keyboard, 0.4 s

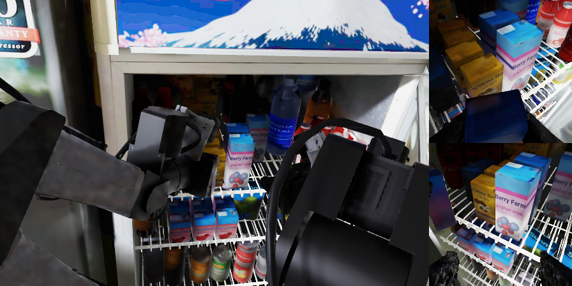R 151 420 535, -62 33 71, 76 1 65, 62. L 15 412 552, 42 41 81, 89 -1 -46, 39. Camera 529, 5 55 83, 100 -8 0

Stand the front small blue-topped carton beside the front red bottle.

R> a21 f8 s6 k1 q5 x1 L> d15 r4 s3 e8 x6
